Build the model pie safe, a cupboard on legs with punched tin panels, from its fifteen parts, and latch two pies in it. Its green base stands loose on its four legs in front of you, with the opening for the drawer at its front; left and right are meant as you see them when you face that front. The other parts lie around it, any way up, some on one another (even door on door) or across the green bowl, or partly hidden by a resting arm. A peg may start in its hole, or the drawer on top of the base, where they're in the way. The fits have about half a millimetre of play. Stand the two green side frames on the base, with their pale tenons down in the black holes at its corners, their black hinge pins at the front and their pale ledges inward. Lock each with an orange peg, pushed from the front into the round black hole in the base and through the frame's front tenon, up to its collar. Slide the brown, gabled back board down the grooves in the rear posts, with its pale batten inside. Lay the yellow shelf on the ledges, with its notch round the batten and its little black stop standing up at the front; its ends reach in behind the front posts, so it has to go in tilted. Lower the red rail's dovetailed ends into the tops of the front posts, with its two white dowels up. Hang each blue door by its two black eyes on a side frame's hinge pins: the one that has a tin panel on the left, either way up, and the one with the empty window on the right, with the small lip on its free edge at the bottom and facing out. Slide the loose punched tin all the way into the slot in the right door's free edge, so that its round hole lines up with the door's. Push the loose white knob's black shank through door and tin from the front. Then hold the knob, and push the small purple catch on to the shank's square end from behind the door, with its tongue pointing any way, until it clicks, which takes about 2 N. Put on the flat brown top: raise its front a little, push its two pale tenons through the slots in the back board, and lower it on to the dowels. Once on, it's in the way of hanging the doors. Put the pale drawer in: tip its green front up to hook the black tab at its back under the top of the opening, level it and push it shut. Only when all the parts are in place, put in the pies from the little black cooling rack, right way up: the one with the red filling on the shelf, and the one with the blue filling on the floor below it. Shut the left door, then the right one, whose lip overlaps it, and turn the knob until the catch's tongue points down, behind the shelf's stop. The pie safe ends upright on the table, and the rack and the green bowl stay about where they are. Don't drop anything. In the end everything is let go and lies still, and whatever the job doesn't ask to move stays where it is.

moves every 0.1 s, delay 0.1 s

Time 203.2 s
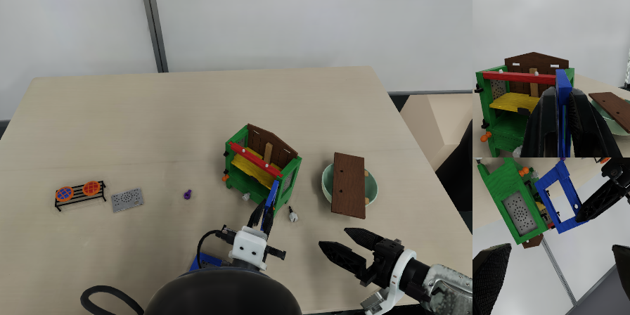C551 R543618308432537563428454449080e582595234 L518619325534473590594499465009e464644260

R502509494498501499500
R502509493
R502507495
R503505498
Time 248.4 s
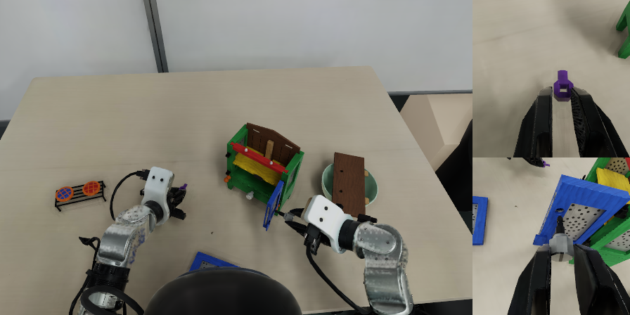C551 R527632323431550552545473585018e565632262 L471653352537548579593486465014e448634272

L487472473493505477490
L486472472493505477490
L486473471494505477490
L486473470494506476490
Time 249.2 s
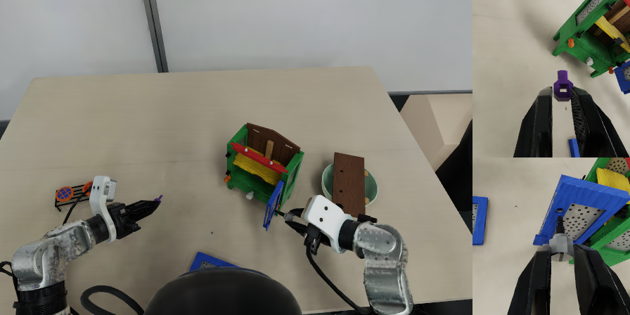C551 R527632323431550552545473585018e565632262 L462637333567532567568437462014e437632264

L499484478501492497490
L499491482504487506490
L497495485506485512490e512516484
L495497486506485515490e506512479
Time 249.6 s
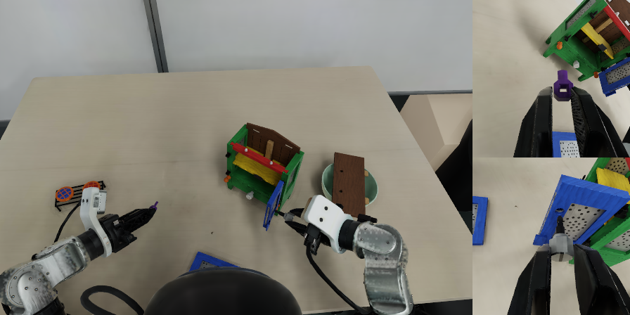C551 R527632323431550552545473585018e565632262 L462633326560530574571436469014e441636261

L498495487507486514490
L501493488508487514490
L500496488508488515490
L500498489508488517490e500505475
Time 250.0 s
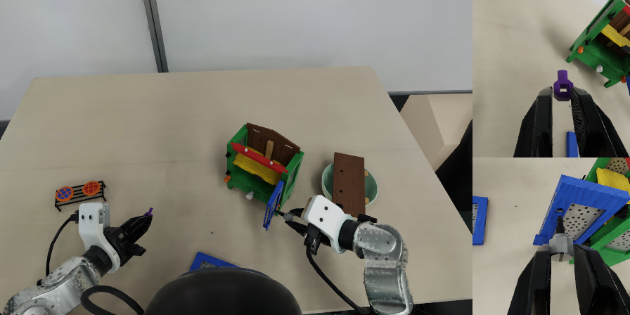C551 R527632323431550552545473585018e565632262 L461632322539534586586453479014e445641254

L500500491508488518490e498503472
L502499492509489518490
L504496493511490517490
L504498493510491518490
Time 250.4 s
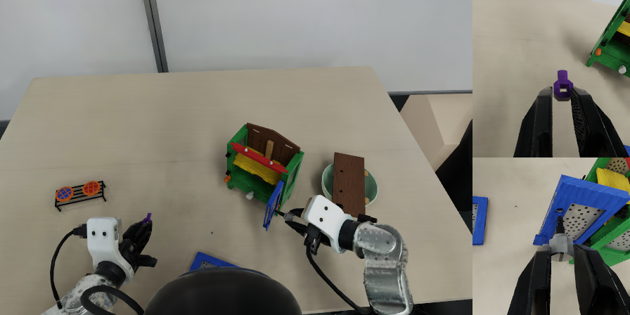C551 R527632323431550552545473585018e565632262 L461631319520531593596475488014e446642247

L511498494508494510490
L520497495505498502490
L523494497501502491490
L520496498496506484490
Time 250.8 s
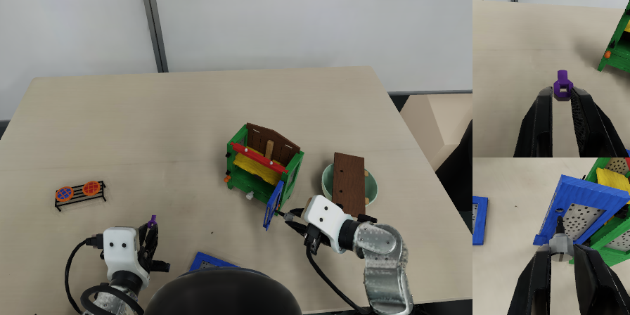C551 R527632323431550552545473585018e565632262 L465631318510525596599486494014e445641241

L517500499493508479490
L512504500491508479490e494497503
L511504500491508479490e493496502
L510502500491509479490
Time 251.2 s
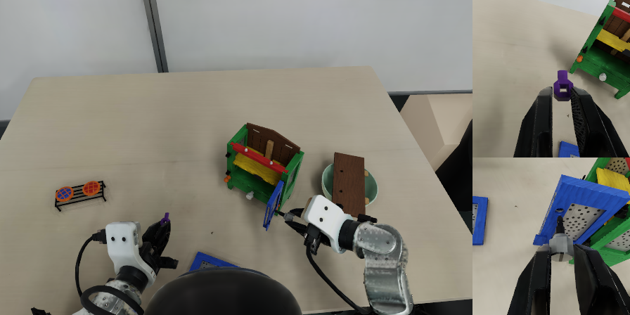C551 R527632323431550552545473585018e565632262 L470629319524526594592464487014e444641244

L510502501491509479490
L510501501492510480490
L510501501493510480490
L509501500493510479490
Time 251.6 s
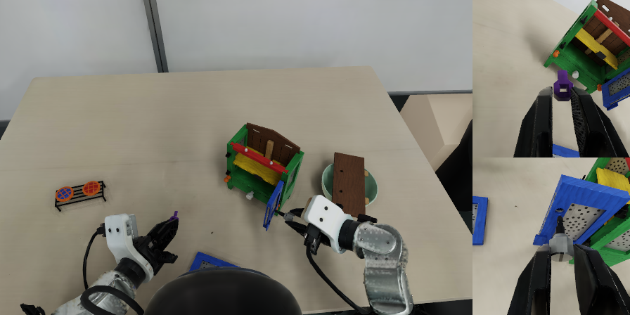C551 R527632323431550552545473585018e565632262 L474629320540525588579442481014e443640246

L509501500493510479490
L509500501493510479490
L510500501494511480490
L510500500494511480490
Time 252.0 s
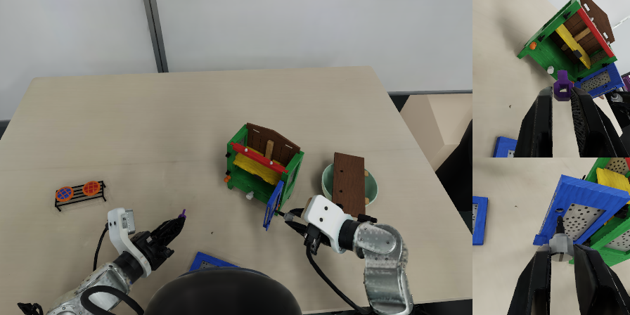C551 R527632323431550552545473585018e565632262 L478629321556519581560424476014e443640247

L510500500494512480490
L511499500494512479490
L511500500494512479490
L511500499495512479490
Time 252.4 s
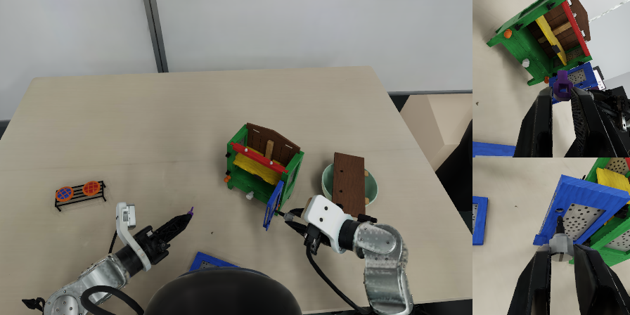C551 R527632323431550552545473585018e565632262 L481628322569508572538411474014e443640250

L512499499495513479490
L511498500496513479490e512503514
L511498500496513479490e514504516
L510500500496512480490
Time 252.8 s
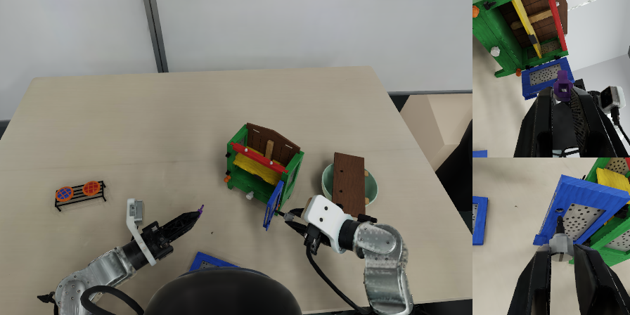C551 R527632323431550552545473585018e565632262 L486627323579492560511404473014e446641255

L518502504496510484490
L529501507496509485490
L537503508497506491490
L538505510498502496490e531504511
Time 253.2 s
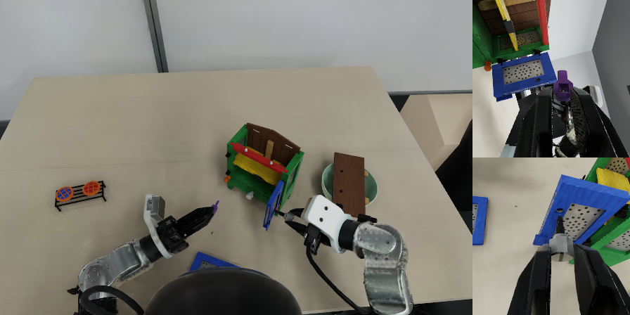C551 R527632323431550552545473585018e565632262 L494626325583477551488404476014e452641261

L535504509e530503509
L525503507
L518506506
L519506504
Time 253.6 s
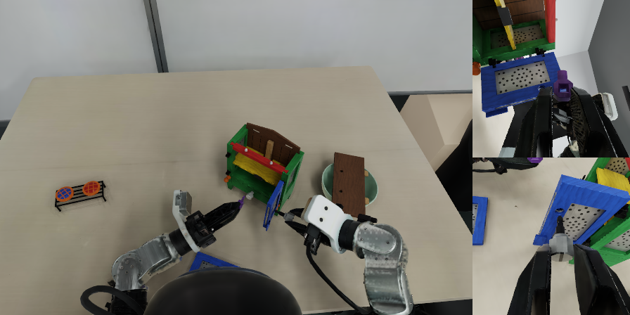C551 R527632323431550552545473585018e565632262 L505627328583476551486404477014e461642265

L519505502
L516503501
L513502501
L511501501
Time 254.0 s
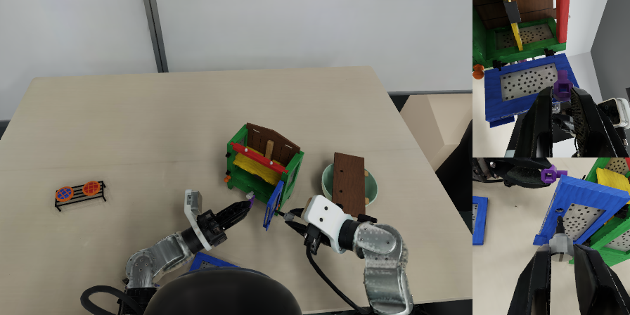C551 R527632323431550552545473585018e565632262 L510629330583477552487403477014e464642266

L511501500
L511501500
L510501499
L509501499
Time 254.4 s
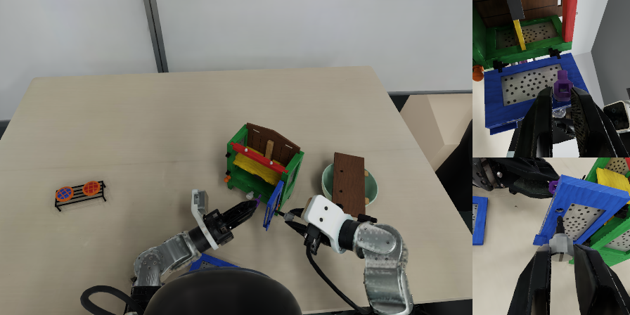C551 R527632323431550552545473585018e565632262 L513630331583477552487403477014e465642266

L506500499
L504499499
L503498498
L503498498
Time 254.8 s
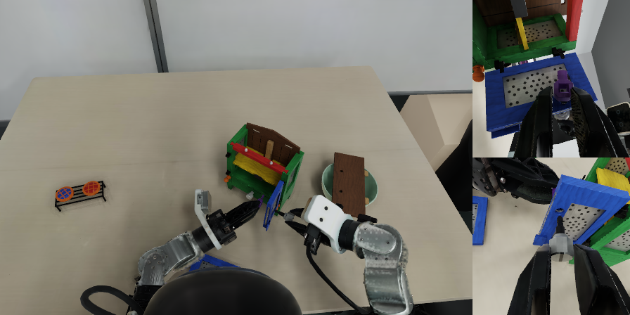C551 R527632323431550552545473585018e565632262 L514631331583477552488403477014e466642267

L503498498
L502498498
L501498499
L500498499
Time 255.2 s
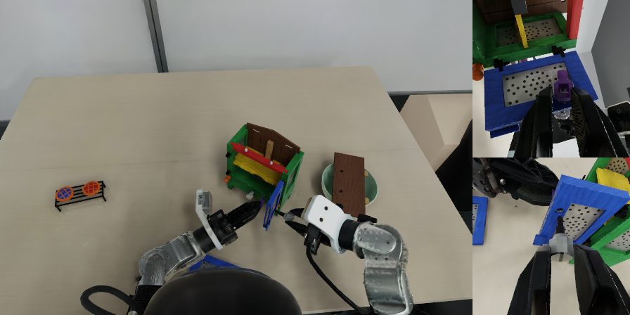C551 R527632323431550552545473585018e565632262 L515631331583477551487403477014e466642267

L500498499
hold
hold
hold
hold
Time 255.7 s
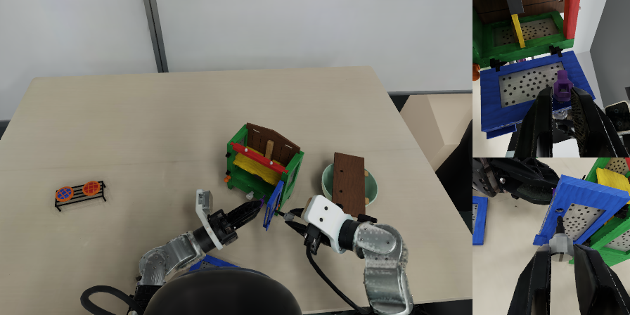C551 R527632323431550552545473585018e565632262 L515630331583476551486404477014e466642266

R499501501 L502501498
R498501501 L505501496500499500490
R498501501 L504502497
L502502499
L500503501
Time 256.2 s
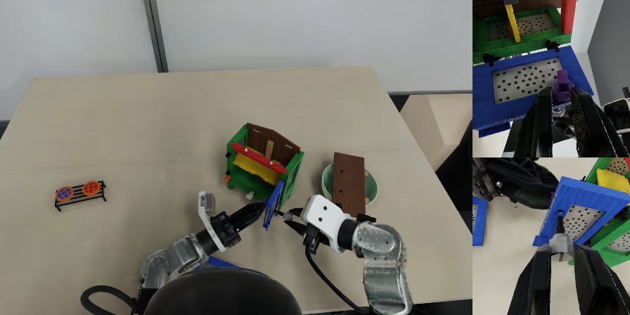C551 R527631323431550552545473585018e565632262 L516630330582475551485404477014e467642265

L500504501
L500504500
L500504500
L500503500
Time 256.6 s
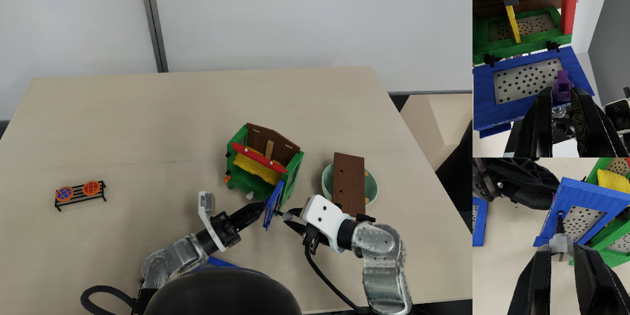C551 R527632323430549552545473585018e565632262 L516630330582475551485404477014e467642265

hold
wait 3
R500500501
R499500501 L501500500
R499500501 L502500500
